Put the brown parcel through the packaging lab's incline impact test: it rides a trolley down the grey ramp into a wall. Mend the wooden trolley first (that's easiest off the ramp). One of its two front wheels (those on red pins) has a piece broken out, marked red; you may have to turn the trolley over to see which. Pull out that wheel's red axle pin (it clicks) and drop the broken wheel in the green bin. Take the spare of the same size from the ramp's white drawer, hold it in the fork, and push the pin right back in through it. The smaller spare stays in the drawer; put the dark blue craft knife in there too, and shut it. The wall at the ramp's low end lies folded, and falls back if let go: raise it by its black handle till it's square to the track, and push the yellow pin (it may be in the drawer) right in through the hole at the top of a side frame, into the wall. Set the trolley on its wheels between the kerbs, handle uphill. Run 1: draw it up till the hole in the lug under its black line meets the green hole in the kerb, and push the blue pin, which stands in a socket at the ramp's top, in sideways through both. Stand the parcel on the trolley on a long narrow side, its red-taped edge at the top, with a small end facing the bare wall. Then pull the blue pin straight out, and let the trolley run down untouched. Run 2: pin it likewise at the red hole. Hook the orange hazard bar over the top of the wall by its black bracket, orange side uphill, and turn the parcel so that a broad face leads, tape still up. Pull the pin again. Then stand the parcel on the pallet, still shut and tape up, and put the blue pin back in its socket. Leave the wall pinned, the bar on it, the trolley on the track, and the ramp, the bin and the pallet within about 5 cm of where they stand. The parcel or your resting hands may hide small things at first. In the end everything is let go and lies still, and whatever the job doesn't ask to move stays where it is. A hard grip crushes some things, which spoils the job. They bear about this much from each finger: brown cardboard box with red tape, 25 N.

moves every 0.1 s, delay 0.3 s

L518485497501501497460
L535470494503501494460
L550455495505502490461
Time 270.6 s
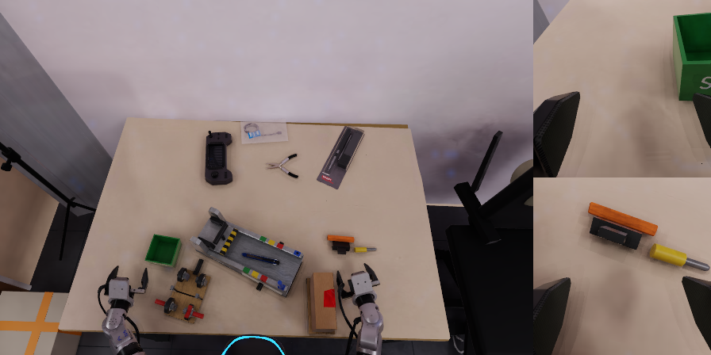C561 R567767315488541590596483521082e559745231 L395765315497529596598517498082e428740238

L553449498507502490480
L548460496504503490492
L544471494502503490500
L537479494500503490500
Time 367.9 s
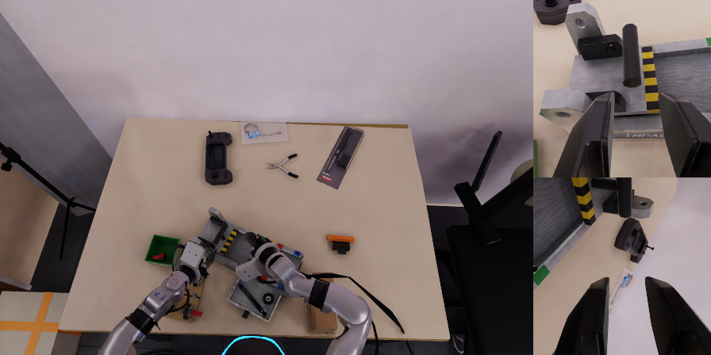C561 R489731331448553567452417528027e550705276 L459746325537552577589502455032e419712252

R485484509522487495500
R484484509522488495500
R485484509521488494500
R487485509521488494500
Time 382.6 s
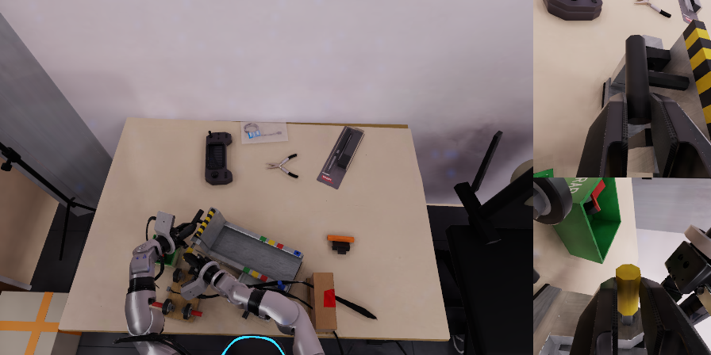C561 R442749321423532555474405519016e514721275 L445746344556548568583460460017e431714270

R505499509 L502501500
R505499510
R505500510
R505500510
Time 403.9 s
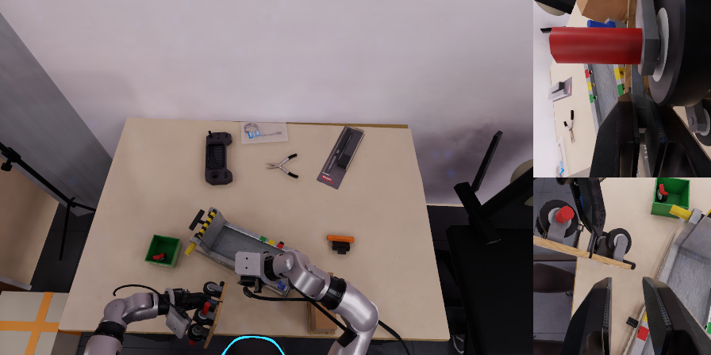C561 R486714296428569500501501600023e550690273 L465736287585548520469578446008e418696243

L500494504501498496493
L500494504501498497493
L501494504501498497493
L501495503
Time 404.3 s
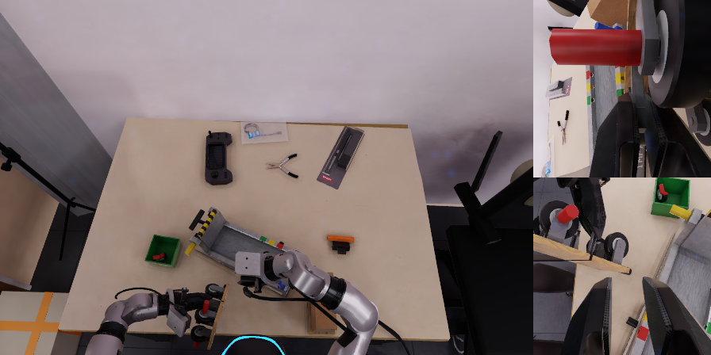C561 R486714296428569500501501600023e550690273 L466736288588543520476577441008e417698244

L500496502
L500498502
hold
hold
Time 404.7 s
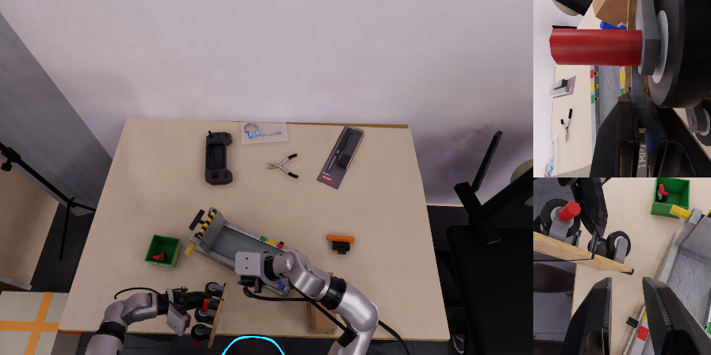C561 R486714296428569500501501600023e550690273 L466735288589541522479578441008e417698244

hold
hold
L502502499495499495493
L504503499489497489493
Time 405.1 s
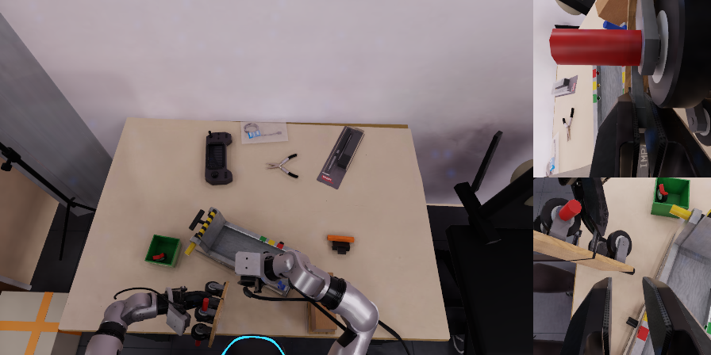C561 R486714296428569500501501600023e550690273 L466734289589540522480578441008e417698244

L505504498485495484493
L504504498484494484493
L505504498484494484493
L505504498485495484493
L505504498485495483493
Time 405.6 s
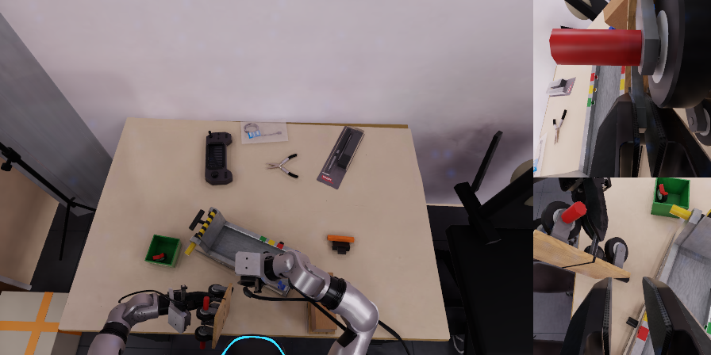C561 R486714296428569500501501600023e550690273 L467735288592532521491571430008e417702244

L505504498484495483493
L505504498484495484493
L505504497484495484493
L506505497484496484493
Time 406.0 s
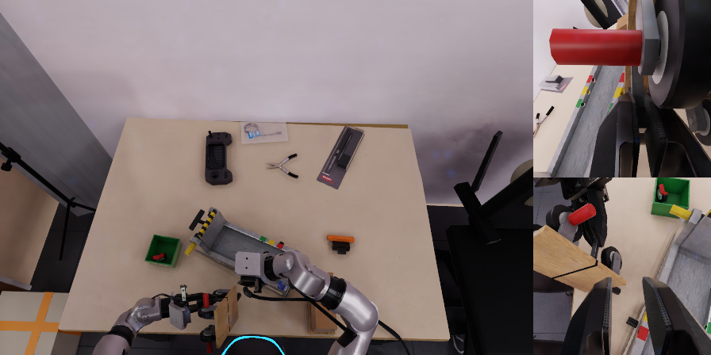C561 R486714296428569500501501600023e550690273 L469737288596518523509557418008e416707245

L506505496484496483493
L506504496485496483493
L506505496484496484493
L507504496484496484493
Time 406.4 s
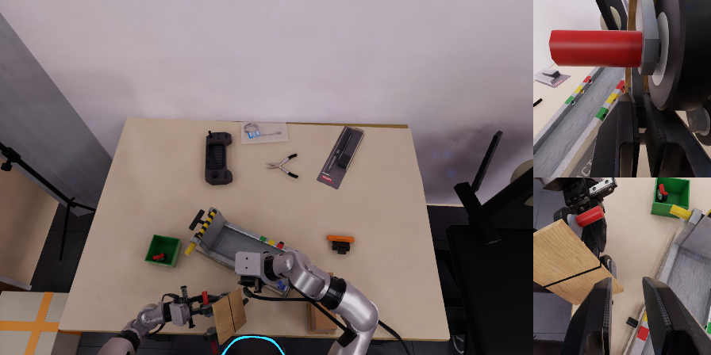C561 R486714296428569500501501600023e550690273 L470738288596505528525537410008e416711245

L507504495484496483493
L508504494485497483493
L508504495485497483493
L508504495485497483493
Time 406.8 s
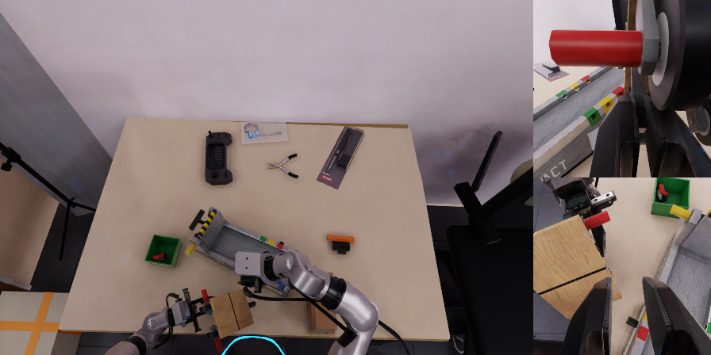C561 R486714296428569500501501600023e550690273 L472740288593493536536513408008e417716244

L508505494484498483493
L508504493485498483493
L509504493485498483493
L510503493485498483493
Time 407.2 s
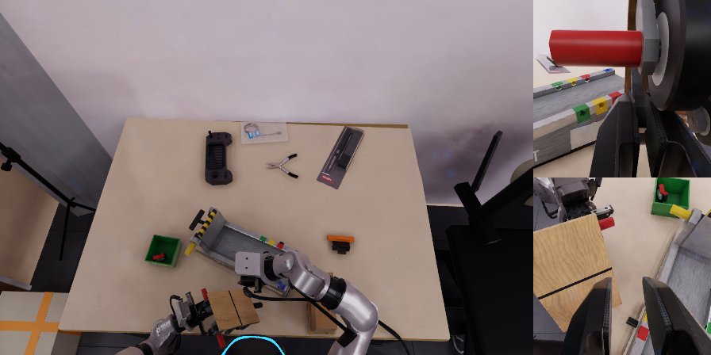C561 R486714296428569500501501600023e550690273 L473742288587482545544488411008e418721243

L510502493485498483493
L510501493485498483493
L510500493484498483493
L511499494484498483493
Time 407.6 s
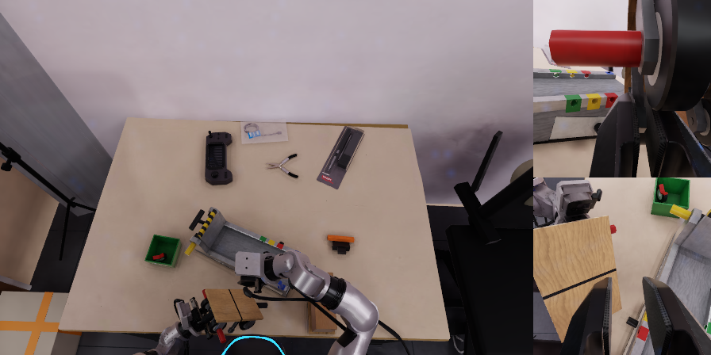C561 R486714296428569500501501600023e550690273 L474744288580476556545463419008e419725241

L511499494484499484493
L512497494484499484493
L512496495484499484493
L513494495484498484493
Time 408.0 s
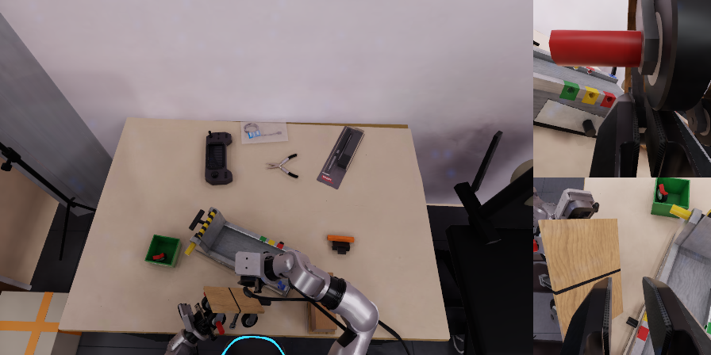C561 R486714296428569500501501600023e550690273 L475745289570475566542440432008e420728239

L513494495484498484493
L512492495484499484493
L513491496484499484493
L513490497483499484493e501503490
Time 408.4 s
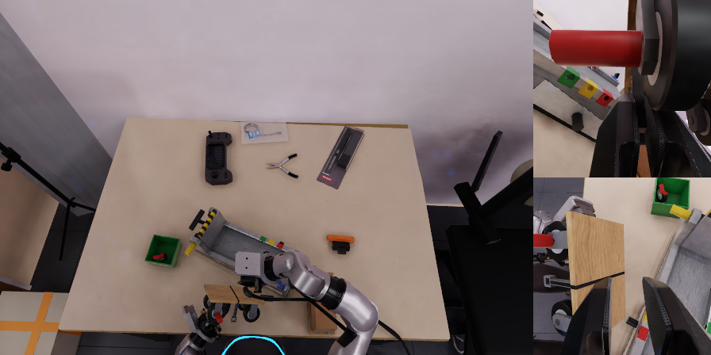C561 R486714296428569500501501600023e550690273 L477746289562480576535421450008e420729238

L513489497484499484493e502504489
L513486498485499484493
L513483500487498485493
L512484499485498484493
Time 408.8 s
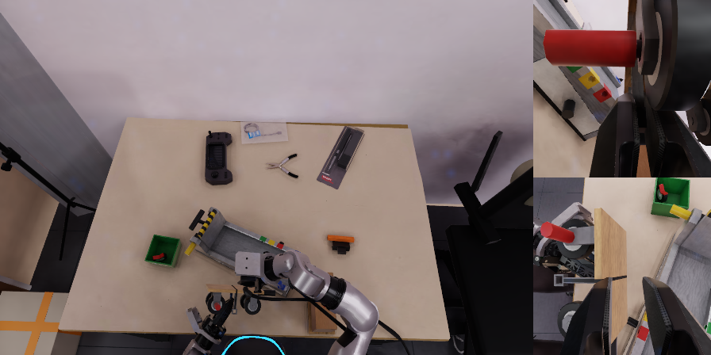C561 R486714296428569500501501600023e550690273 L479747290554491583525407474008e420730236

L511485499485498484493
L509485498492499488493e504507493
L508485498499500493493e504506493
L506485498504502496493
